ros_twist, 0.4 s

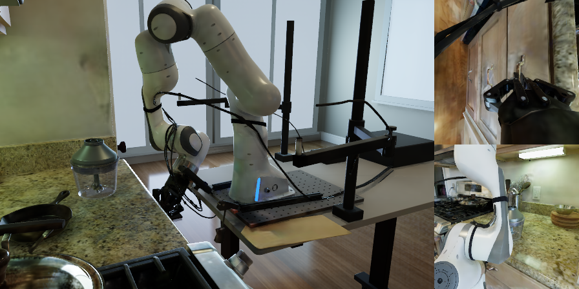R 298 -62 -106, 62 45 -64, 71 3 71, 11. Camera 538 982 416, -38 -89 -25, -92 39 0

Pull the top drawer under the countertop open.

twist: {linear: {x: -0.094, y: -0.004, z: 0.001}, angular: {x: -0.01, y: 0.28, z: 0.01}}
gripper: {position: 0.000}
